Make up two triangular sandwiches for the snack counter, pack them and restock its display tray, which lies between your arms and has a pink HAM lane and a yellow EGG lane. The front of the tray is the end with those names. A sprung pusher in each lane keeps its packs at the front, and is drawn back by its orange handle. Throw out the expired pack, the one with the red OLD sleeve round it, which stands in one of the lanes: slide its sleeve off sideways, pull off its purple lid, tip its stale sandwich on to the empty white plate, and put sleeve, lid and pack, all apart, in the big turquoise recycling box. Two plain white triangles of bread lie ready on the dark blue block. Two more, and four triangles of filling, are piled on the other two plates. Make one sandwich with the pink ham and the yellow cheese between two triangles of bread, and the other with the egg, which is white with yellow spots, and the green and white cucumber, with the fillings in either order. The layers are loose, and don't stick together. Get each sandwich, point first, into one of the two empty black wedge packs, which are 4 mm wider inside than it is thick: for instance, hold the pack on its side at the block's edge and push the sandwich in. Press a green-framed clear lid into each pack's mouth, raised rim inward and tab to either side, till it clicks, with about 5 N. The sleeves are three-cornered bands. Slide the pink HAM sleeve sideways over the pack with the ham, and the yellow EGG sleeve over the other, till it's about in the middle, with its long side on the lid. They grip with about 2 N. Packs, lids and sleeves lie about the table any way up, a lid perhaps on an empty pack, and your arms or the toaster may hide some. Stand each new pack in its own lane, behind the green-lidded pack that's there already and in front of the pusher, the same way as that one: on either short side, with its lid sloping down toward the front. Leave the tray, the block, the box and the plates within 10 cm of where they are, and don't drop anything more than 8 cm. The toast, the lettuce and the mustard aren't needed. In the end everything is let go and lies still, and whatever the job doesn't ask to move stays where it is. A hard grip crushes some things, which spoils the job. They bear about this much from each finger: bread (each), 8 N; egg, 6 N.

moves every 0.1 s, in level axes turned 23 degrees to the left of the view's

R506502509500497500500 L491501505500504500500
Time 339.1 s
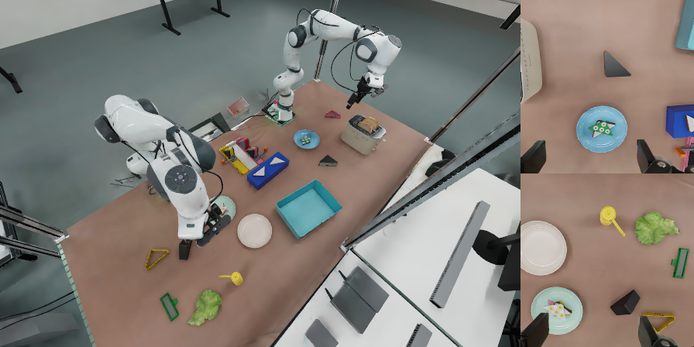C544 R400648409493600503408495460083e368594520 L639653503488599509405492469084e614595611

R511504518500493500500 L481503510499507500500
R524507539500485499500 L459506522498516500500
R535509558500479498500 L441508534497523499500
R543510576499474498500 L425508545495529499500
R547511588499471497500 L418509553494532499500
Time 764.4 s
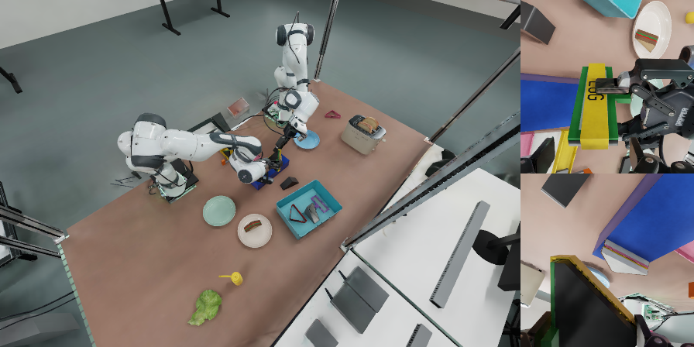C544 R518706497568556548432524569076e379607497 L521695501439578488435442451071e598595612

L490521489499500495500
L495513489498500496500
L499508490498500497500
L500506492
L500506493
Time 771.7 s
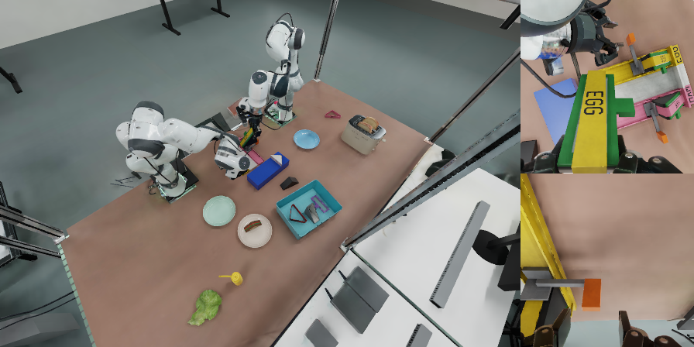C544 R449737545481571567404499474048e381601508 L497678530491599505508495600044e584598614

R508502501501497499500 L483541520505551507490
R508502502502497499500 L483545517505548507490
R508501503502497499500 L483547515504545506490
R506501505503498499500 L484549513504541506490
R504501506 L485549512504538506490
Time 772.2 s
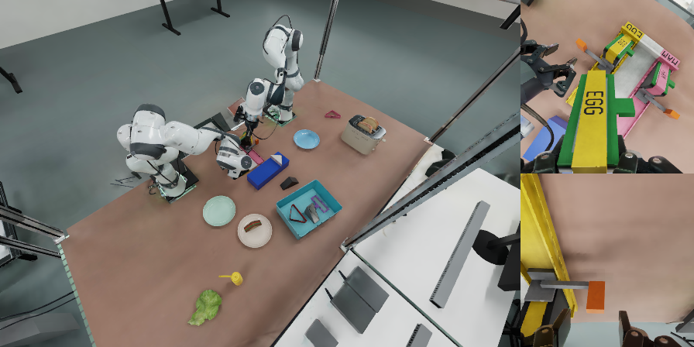C544 R451737545480571567404500471048e381603505 L493689536490599513561496579044e581599613

R501501504 L486550511505536505490
R499501502 L487550511505535505490
L488549510505534505490
L488549510505533505490
R499500498 L489545509505528505490
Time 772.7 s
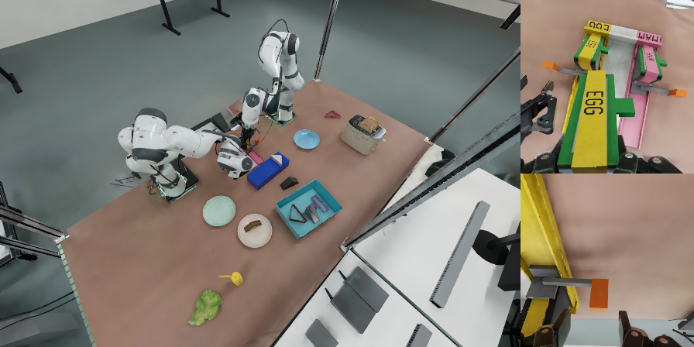C544 R452738546480569569404501471048e381605502 L489702541492598519589498546044e575602611

R499500498 L490540508505524504490
R498500498 L493531505505517504490
R498499498 L495524503504511503490
R498499499 L496518501504506502490
R498499499 L497515500504504502490
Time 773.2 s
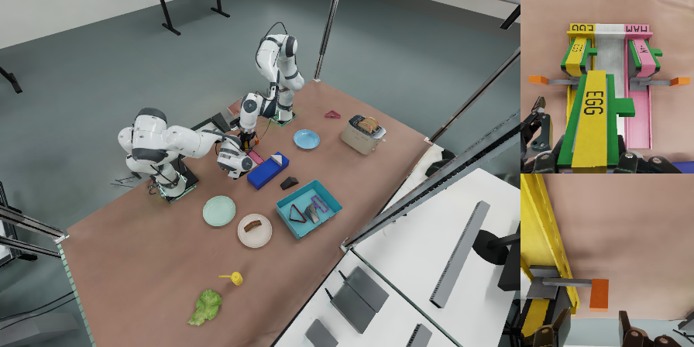C544 R452738546480569569404501471048e381605502 L488708542494598520595500531044e572604610

R498499499 L497514500504503502490
R498499499 L497514500504502502490
R498499499 L497514500505502502490
R498500499 L498514500504502501490
R498500500 L499511499503501500490
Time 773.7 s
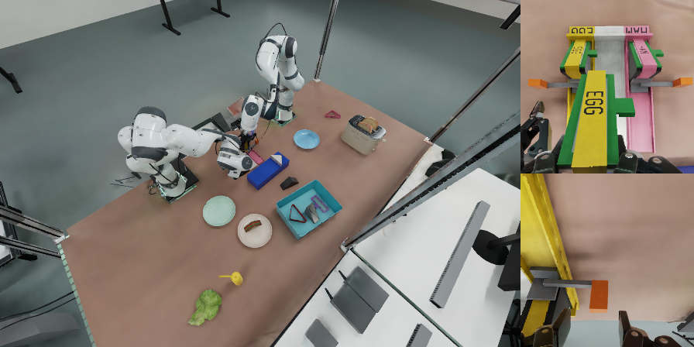C544 R452738545480571568404501471048e381604503 L488711543492597523596501529044e571605609

R498500501 L498505500
R498500502 L497499500
R497500502 L497496500
R498500502 L499495501
R498500502 L501497501
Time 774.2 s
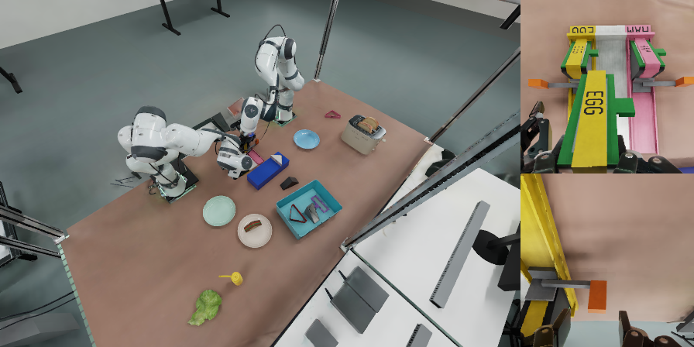C544 R451738545479571568404500471048e381604504 L486712542492597524596501529044e569606608

L503499501
L503500501
L503500501
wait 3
R500504505
R499508509
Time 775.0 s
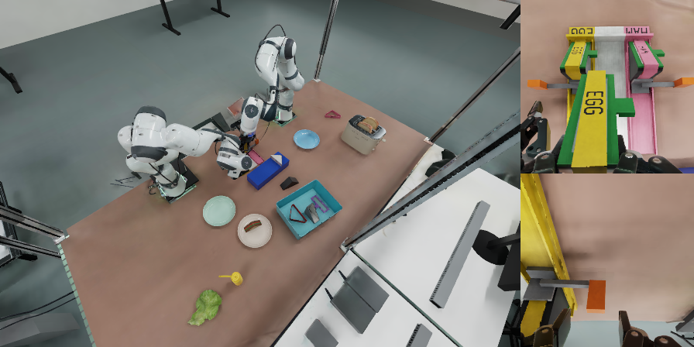C544 R451738546479571568404500471048e381604504 L487712542493597525596500529044e569606608

R497517518
R496525525
R497527527
R499526526
R502519520503502500500
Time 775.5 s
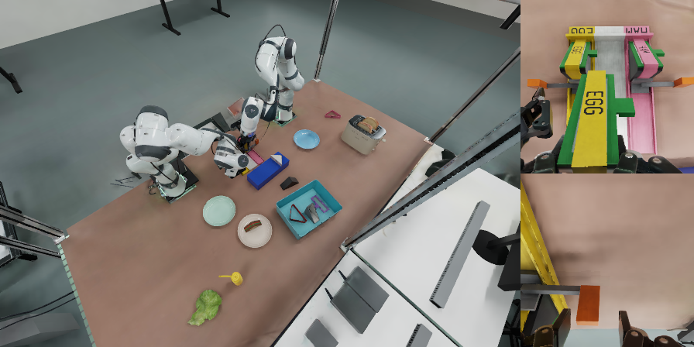C544 R447744552478572565405499469048e384604504 L487712542493597525596500529044e569606608

R505513514503502500500
R506509509503502499500
R507507506503502499500
R506506505503502499500
R506506505503502499500
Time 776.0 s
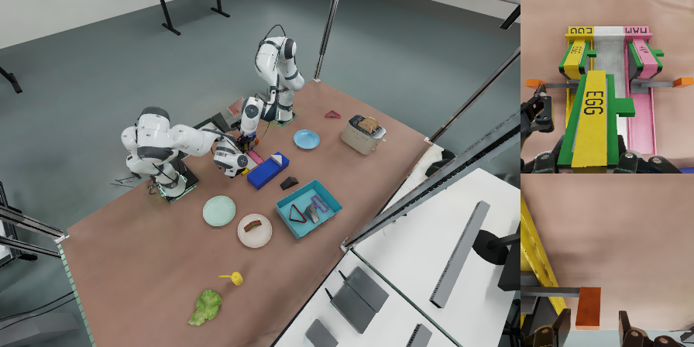C544 R447746553478572566405499470048e385606503 L487712542493597525596500529044e569606608

R506506506503502499460
R505505506503501499460
R503504506503501500460
R501503504502500500469
R498502503501499501476
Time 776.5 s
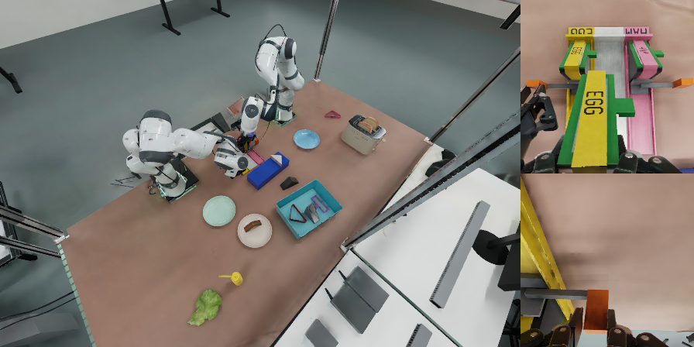C544 R449746554480571568404500472024e385608500 L487712543493597525596500529044e569606608

R498502503500499501476
R498502503500499501476
R498502503
R498502503
R498502503
R498502503
R498502503
R498502503
R498502503
R498502502
R500502497
R501502491
R505502479 L498502499
R509502466 L497504498
R512502454 L490511497
R515502447 L484518495
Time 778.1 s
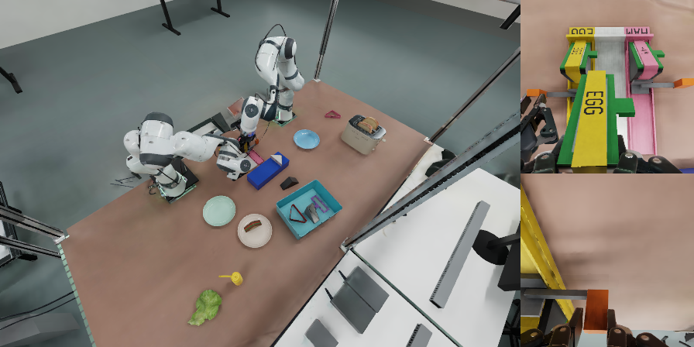C544 R451746548480570569404500472024e385609497 L487712543492597524596500529044e569606608

R516502444 L475529493
R516502443 L467538491501499501490
R515502446 L465543490
R514502449 L467545489
R512502457498498499490 L475542489
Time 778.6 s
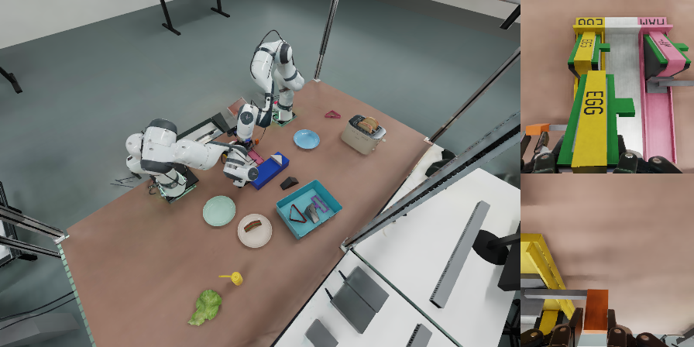C544 R455747533480569570404499473024e386613493 L480723542493597523595500530044e562611606

R510502464498498499490 L481537490
R507502473498498499490e504504498 L486526491503500502490
R506502479497498499490e504502500 L488518492503500502490
R504502483497498499490 L489510493503501503490
R503502486497498499490 L490506494503501503490
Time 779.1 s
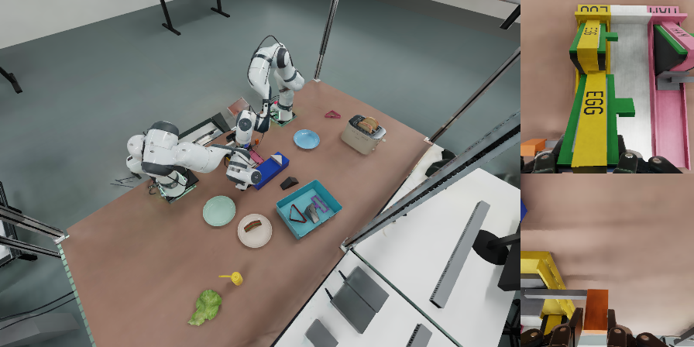C544 R457747528480568570404499473024e386614491 L478730541494597523595499531044e558615604

R503502487497498499490 L490505495503501503490
R503502487497498499490 L490506496503501503490
R503502487497498499490 L490506496503501503490
R503502487497498499490 L491506496503501503490
R503502487497498499490 L492506496502502502490
R503502487497498499490 L495505496
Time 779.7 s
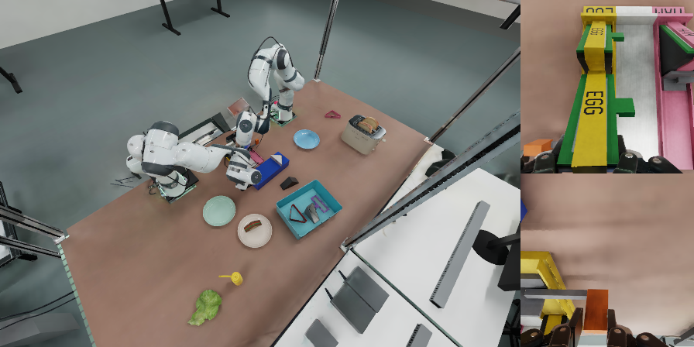C544 R457747528480568570404499473024e386614491 L476731540491597524595501531044e557616603

R503502487497498499490 L497503498
R503502487497498499490
R503502487497498499490 L501498503
R503502487497498499490 L502497503
R503502487497498499490 L502497502
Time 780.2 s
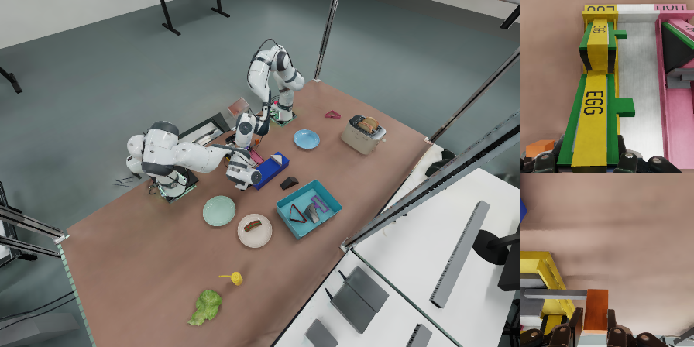C544 R457747528480568570404499473024e386614491 L475732539492597525595501530044e556618602

R503502487497498499490 L502498502
R503502487497498499490 L502498502
R503502487497498499490 L502498501
R503502487497498499490 L502498501
R503502487497498499490 L502498501
R503502487497498499490 L502498501
R504502485497498499490 L502498501
R504502483497498499490 L502498501
R505502481497498499490 L503500501
R506502478497498499490 L503501501
R506502479497498499490 L503506502501499500490
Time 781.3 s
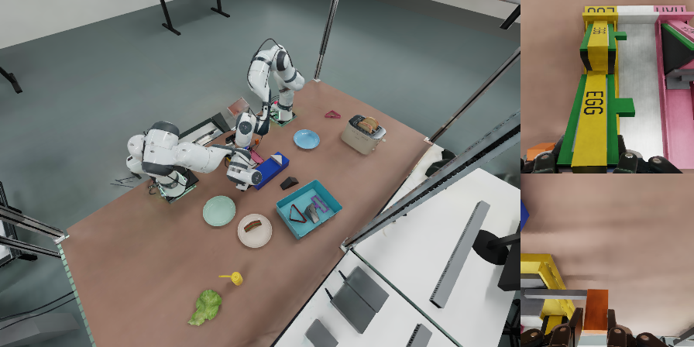C544 R457747527480568570404499473024e386615491 L475732539492596525595501530044e556618602

R506502480497498499490 L503510502
R505502482497498499490 L503515502
R504502484497498499490 L502520501
R504502485497498499490 L500523499
R504502485497498499490 L498525497
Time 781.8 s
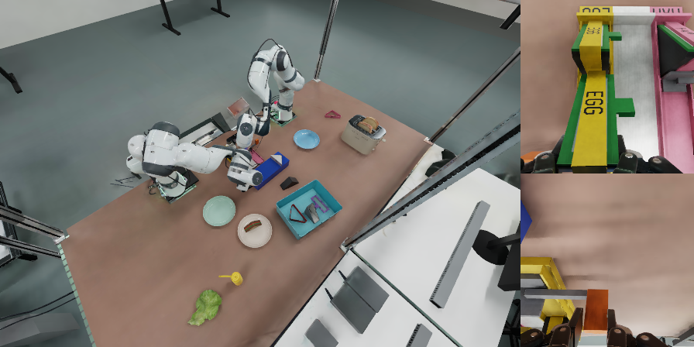C544 R458747526480569570404499473024e386615491 L477735541492596527595499530044e556618602

R504502485497498499490 L496526496
R504502485497498499490 L495525496
R504502485497498499490 L495522496
R504502485497498499490 L495519495
R504502485497498499490 L496515495
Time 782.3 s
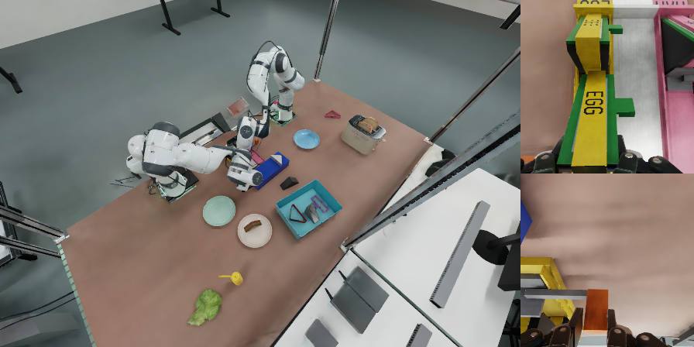C544 R458747526480569570404499473024e386615491 L477739541493596527595499530044e555620601

R504502485497498499490 L496512495
R504502486497498499490 L495511495
R504502486497498499490 L495510495
R504502486497498499490 L495510496
R504502486497498499490 L496509496
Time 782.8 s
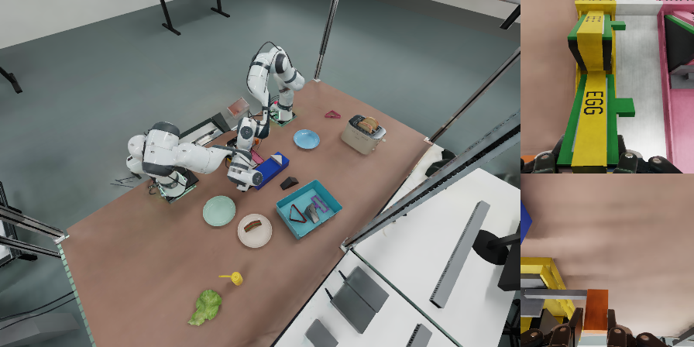C544 R458747526480569570404499473024e386615491 L477741540492596526595500530044e554620601

R504502486497498499490 L498507497
R504502486497498499490 L498504498
R504502486497498499490
R504502486497498499490 L498498499
R504502486497498499490 L498497499
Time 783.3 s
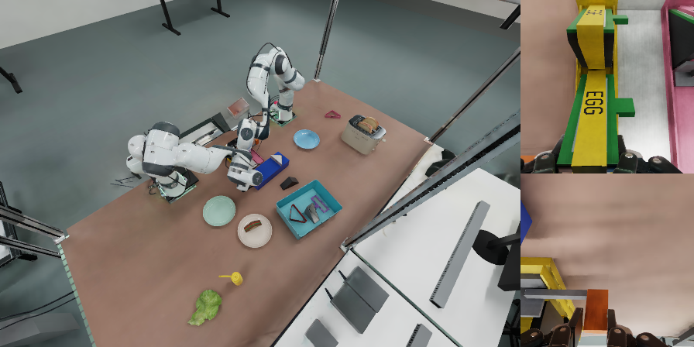C544 R458747526480569570404499473024e386615491 L476743540491596526595500531044e554621600

R504502486497498499490 L499497499
R504502486497498499490 L499498500
R504502486497498499490
R504502486497498499490
R504502486497498499490
R504502486497498499490
R504502486497498499490
R504502486497498499490 L501501501
R504502486497498499490 L501502501
R504502486497498499490 L501504501
R504502486497498499490 L501505501
R504502486497498499490 L501507501
R504502486497498499490 L501508501
